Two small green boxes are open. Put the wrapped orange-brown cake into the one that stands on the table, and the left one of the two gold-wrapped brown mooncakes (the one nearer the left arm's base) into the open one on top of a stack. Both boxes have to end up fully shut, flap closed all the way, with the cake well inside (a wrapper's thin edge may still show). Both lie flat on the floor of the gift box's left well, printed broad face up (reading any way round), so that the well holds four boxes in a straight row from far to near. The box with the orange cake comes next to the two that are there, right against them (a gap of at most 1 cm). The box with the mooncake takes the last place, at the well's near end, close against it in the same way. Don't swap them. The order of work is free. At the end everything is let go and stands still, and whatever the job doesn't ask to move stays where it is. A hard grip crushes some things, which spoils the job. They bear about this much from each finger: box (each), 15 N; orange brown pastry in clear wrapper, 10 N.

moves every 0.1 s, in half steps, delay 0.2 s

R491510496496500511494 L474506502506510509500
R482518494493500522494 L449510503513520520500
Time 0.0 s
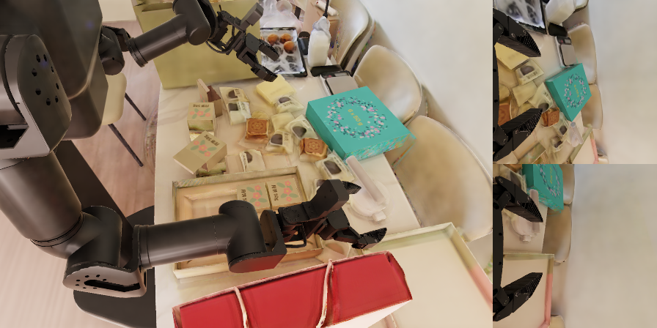C553 R578658339591526531532502405106e437621301 L529659469581557491490499401105e403621438

R480514492491500523489 L438512508516524523494
R479512490493500522491e512490452 L439512504516524523494e463466578
R477516491493500524488e519486448 L435516505516524523492e464462576
R478514495489498523492 L437514502516524523495
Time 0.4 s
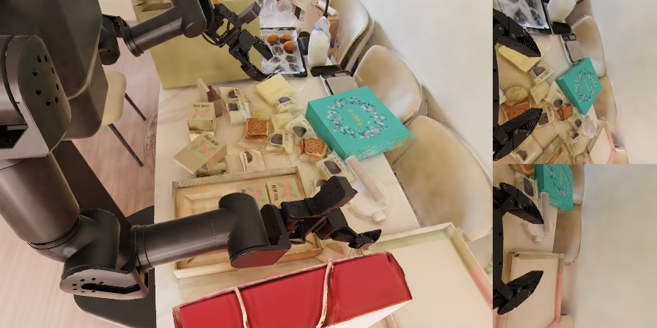C553 R574662338586541529531502405098e437621299 L520660469572568486477504403104e398617448

R480512501491498523489 L437516502516524523494
R481512496491498523492 L437514502516526523500
R482512494491500523489 L435514505516524525495
R484510493493500522492e537490490 L435514505516524523500
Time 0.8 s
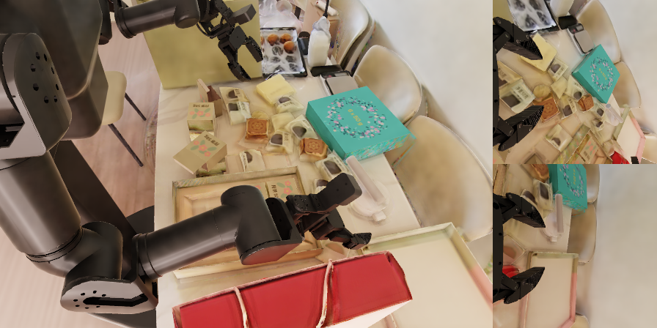C553 R569667336577558526531502405086e441619293 L507663470557580483459510409096e392610461

R484510493493500522489e540488489 L437514502516524523494
R483514489489500523492 L435516505516524523500
R483514496491500523488 L437514504516524523494
R483516498493500524491 L435514503514524524500
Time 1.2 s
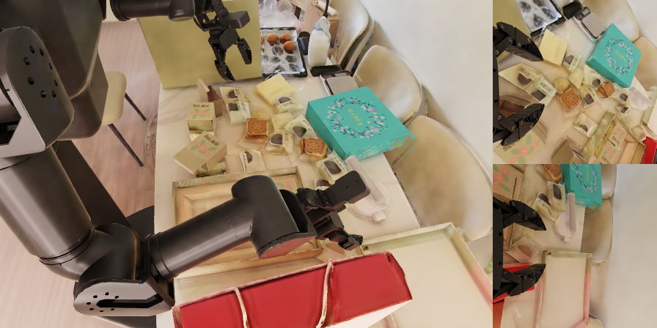C553 R564671334565573522530501405074e448617292 L494665472540590484443511419090e389600472

R482516494493500524488 L435514503514526524495
R484516491491502525492 L433514505516526525500
R485514495493502522489 L439512504513522522494
R488510501496500517492e539482499 L449512501510518518500
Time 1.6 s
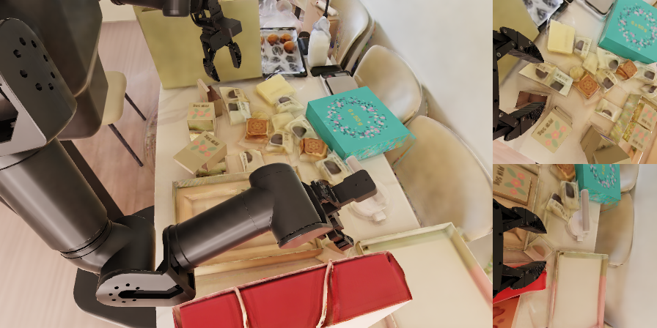C553 R559675332551585516530500405061e456616295 L482667473522597489428508432084e389591481

R489510496495500515495e535482490 L457510502510516516500
R495508489494500510500 L475506500506510509500
R497504497497500507493 L482504500504506507500
R492508500497500507493 L478504501504508507500
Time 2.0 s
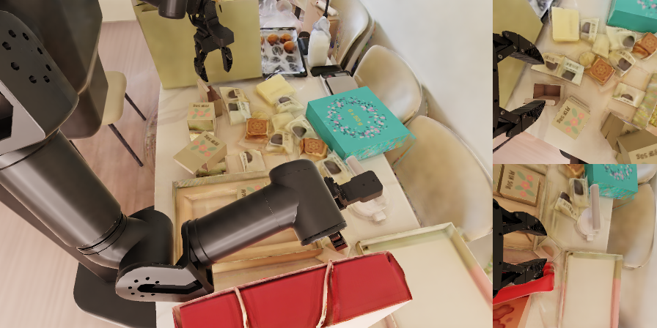C553 R557678331540591513530500405053e463613296 L473669474509599494419504441080e390584487

R492508502497500507495 L480504501506508507500
R494506501497500507500e520486487 L482504500504506507500
R496504499499500506500e520484481 L484504500503506505500
R497506488497500507500 L486502503503506505500
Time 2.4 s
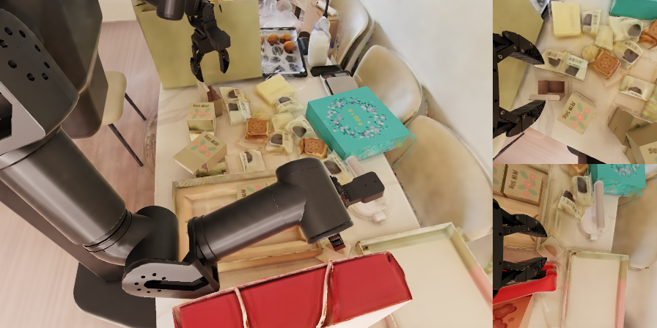C553 R555679332536593511530500405047e465612297 L469670474504600497416502445079e391581488

R495506495497500507500 L484504500503506505500
R496504499 L487502499503504503500
Re510492490 L494502499
Re508492488
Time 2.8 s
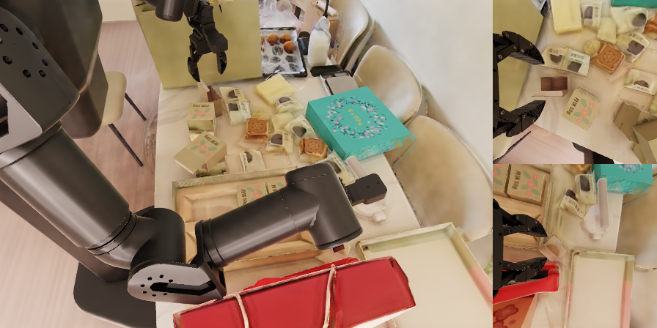C553 R554680330532594510530500404047e468610295 L466670474501600499414500448079e392579490

R503502493
hold
hold
hold
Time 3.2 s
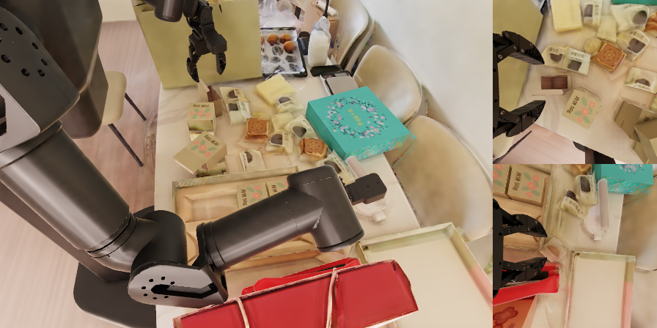C553 R554680331531594510530500405047e469609294 L466671474500600500414500449079e392579490

hold
hold
hold
hold
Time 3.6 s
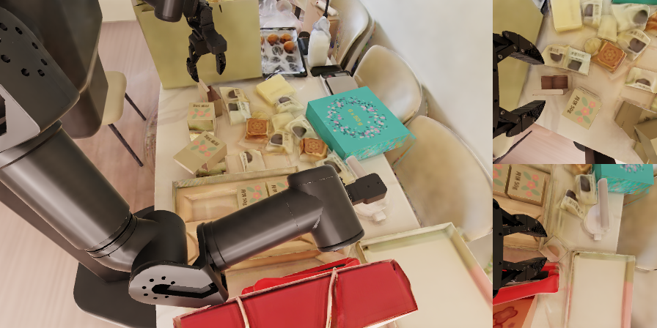C553 R554680331531594510530501405047e469609294 L465671474500600500414500449079e392579490

hold
L497530497500500502495
L496558491500500502495
L493558487
L496548491
L499544496
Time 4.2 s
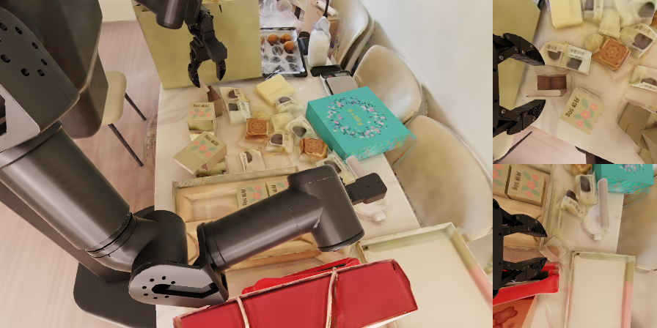C553 R554680331531594510530501405047e469609294 L465678474499600500414500449076e393582488

L499540494
L499524496
L499520496
L502520498
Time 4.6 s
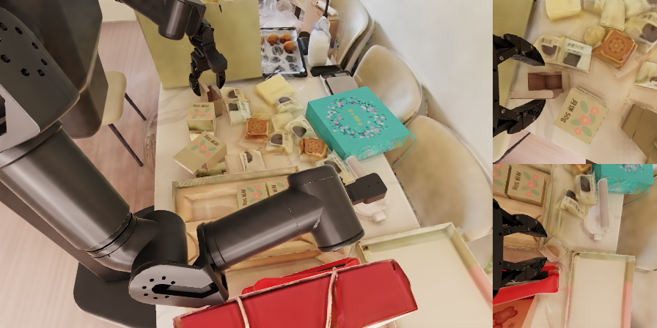C553 R554680331531594510530501405047e469609294 L465686473499600500414499449075e393587486

L499520496
L500516498
L500516498
L500516498
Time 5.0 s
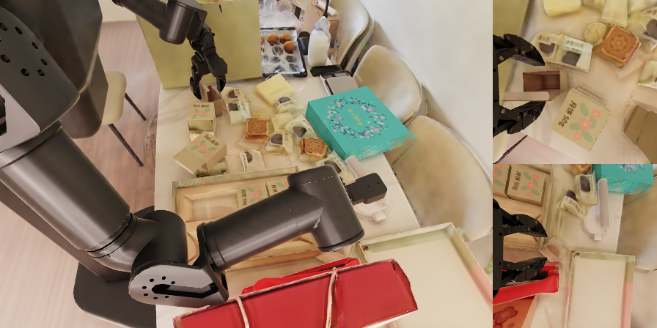C553 R554680331531594510530500405047e469609294 L465689473499600500414500449075e394589484

L501516496
L501510496
L501504496498500500495
L500500498500500500495
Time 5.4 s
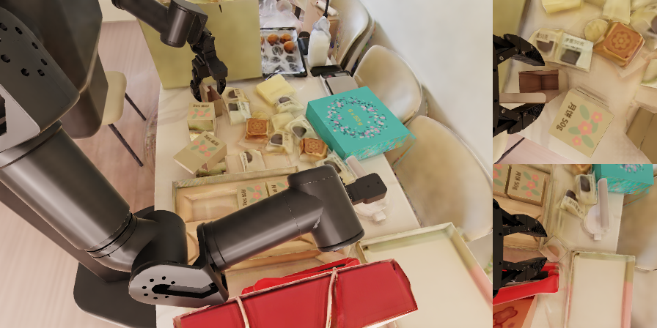C553 R554680331531594510530500405047e469609294 L465692473499600500414499449075e394590484

L500500498500500500491
L500500498500500500491
L500502498498500500491
L500500498498500500491
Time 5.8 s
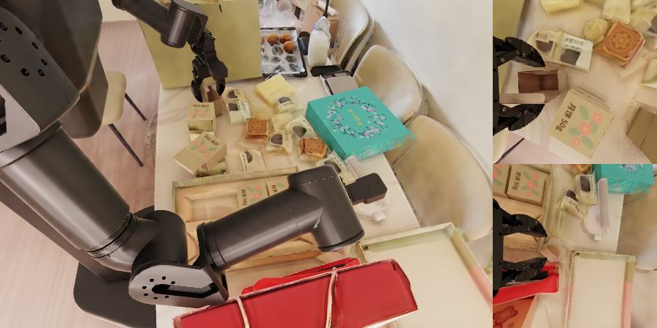C553 R554680331531594510530500405047e469609294 L465692473499600500414499449068e394590483

L500500500500500500491
L500500500500500500491
L500500498500500500491
L500500498500500500491
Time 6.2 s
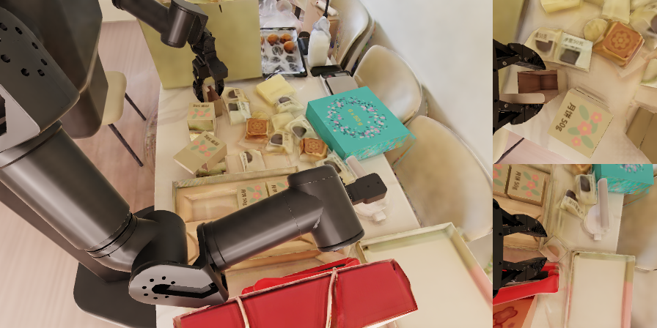C553 R554680331531594510530500405047e469609294 L465692473499600500414499449056e394590483

L500500498500500500492
L500502498500500500494
L500502498500500500495
L500500498500500500495
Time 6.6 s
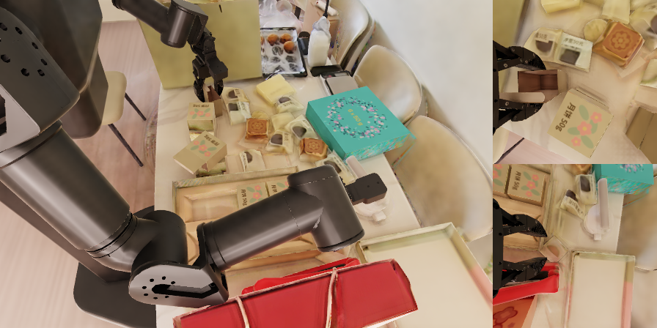C553 R554680331531594510530500405047e469609294 L465692473499600500414499449051e394590483

L498500500500500500506
L498500500
L500500500
hold
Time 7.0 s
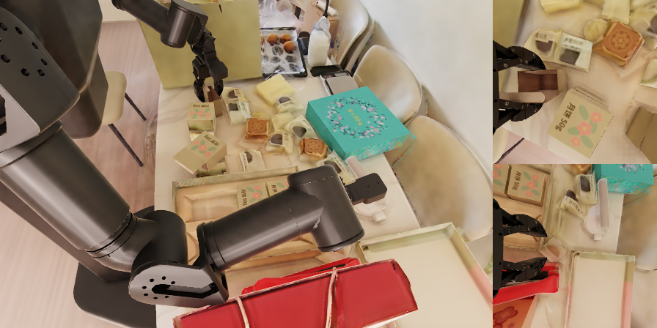C553 R554680331531594510530500405047e469609294 L465692473499600500414499449051e394590484

L493494504
L485486507500502498500
L478488519500518498500
L471494525500530500500
L468498530502532502500
L469498526502528500500
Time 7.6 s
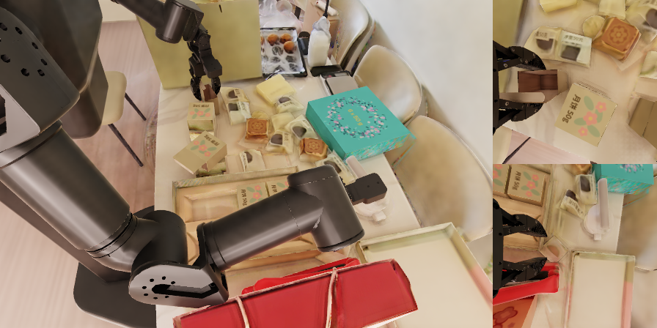C553 R554680331531594510530500405047e469609294 L462691474500600499410500457051e391585486

L478498519502518500500
L481500517502516502500
L487500515502516500500
L487500515502514500500
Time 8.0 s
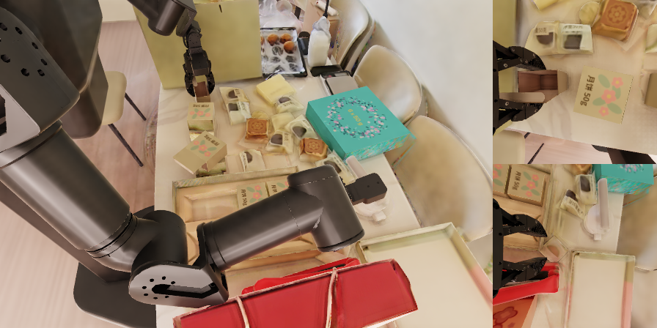C553 R554680331531594510530500405047e469609294 L456691477500600499404500473051e390576490

L487500513500514500500
L494500510500508500500
L496504511
L495508507
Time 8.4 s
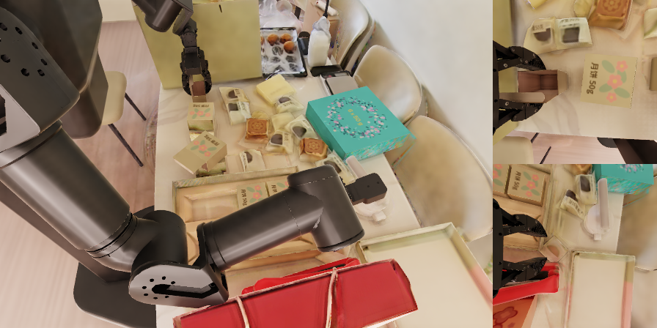C553 R554680331531594510530500405047e469609294 L454691479500600499401500483051e390572492

L497508505
L498504502500500500518
L503500503500500500518
L503500503502500500514
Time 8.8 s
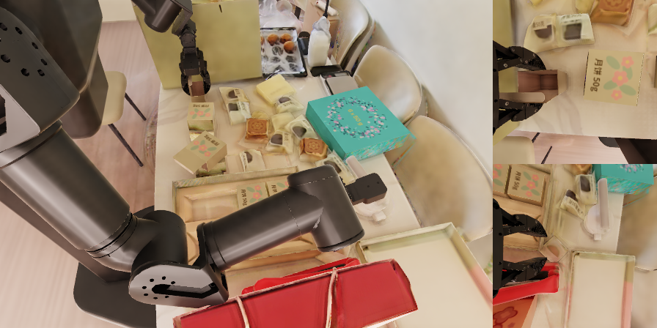C553 R554680331531594510530500405047e469609294 L452692480500600499401499483054e390572492

L502500502502500500505
hold
hold
hold
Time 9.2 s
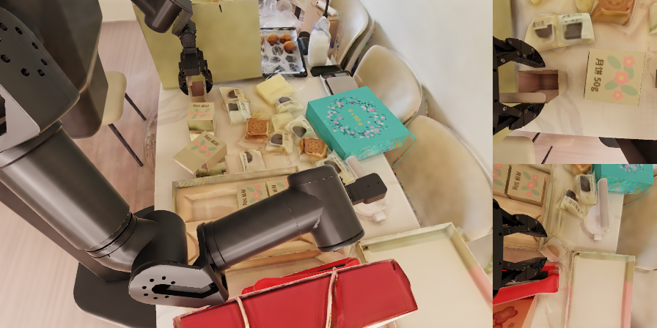C553 R554680331531594510530500405047e469609294 L452693480499600500401499483068e390571492

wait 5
L502452500
L502402502
L507392503500502498500
L494404501500498498500
L489440496495480495500
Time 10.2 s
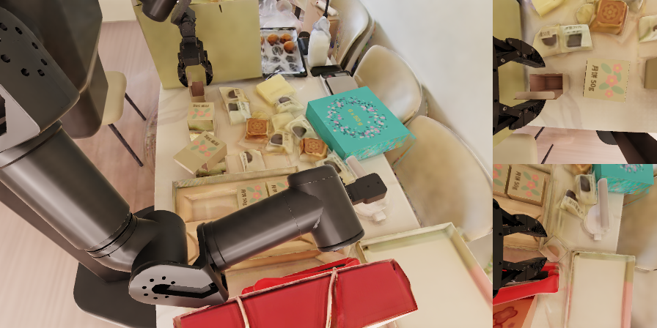C553 R554680331531594510530500405047e469609294 L453680480499600499401499483068e387565493

L490468492492468494500
L483486489490462494500
L487488489490462492500
L488492491492462492500
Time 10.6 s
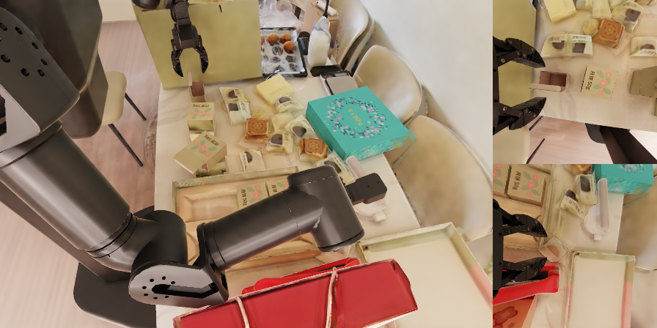C553 R554680331531594510530500405047e469609294 L450670479502600496405501468068e374565487

L488492491492462492500
L487492489490464492500
L488494491490462492500
L488496492492462494500
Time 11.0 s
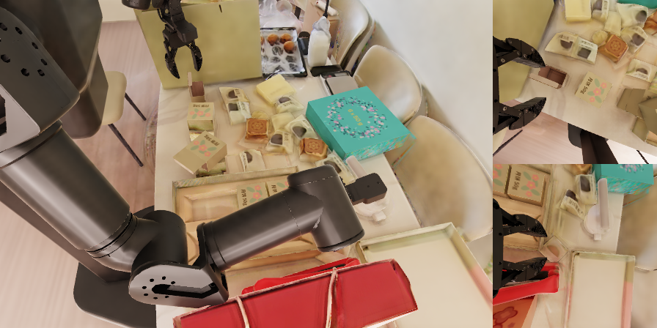C553 R554680331531594510530500405047e469609294 L447668477509599490418502443068e365570479

L486498493490462494500
L488500492490464492500
L487500499491464490500
L487502499492468481507
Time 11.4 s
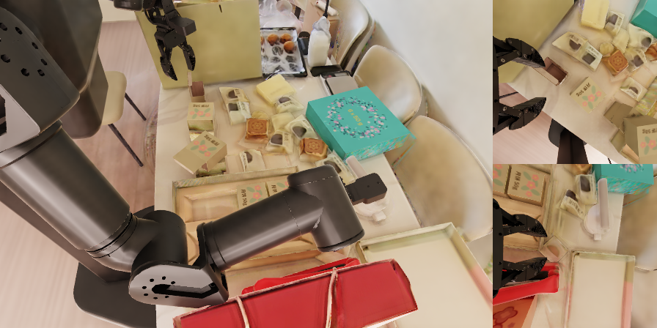C553 R554680331531594510530500405047e469609294 L443668474516598487437500423068e357575468

L488506501492472473507
L480510503492472473512
L477512505492472473509
L479514507492472473512
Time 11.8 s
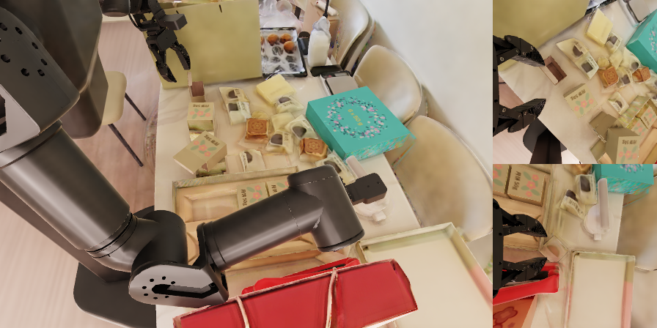C553 R554680331531594510530500405047e469609294 L442669473535593485455503411074e349579451

L477518509492472473508
L477518509492474473511e485482460
L479520509492472473508e487478478
L474526504490474476511
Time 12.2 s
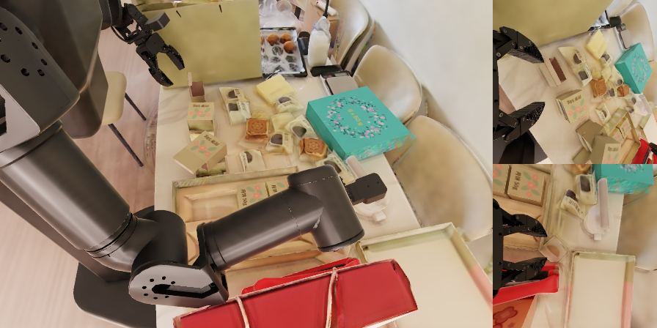C553 R554680331531594510530500405047e469609294 L439671474556582489474504404087e344580433

L478528501490474474508
L485528506493476471509e506516482
L489528507495476470506e510520498
L488534503497482470500
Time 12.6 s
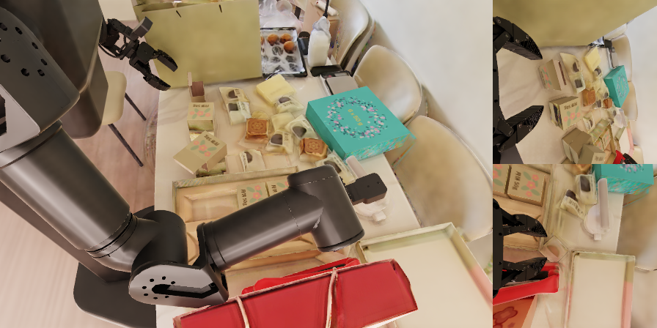C553 R554680331531594510530500405047e469609294 L436675475573568496493502400098e344581426

L494536501500484465500
L501538504501486467500e543564509
L503536505500488473500e541556526
L501530504500492482500
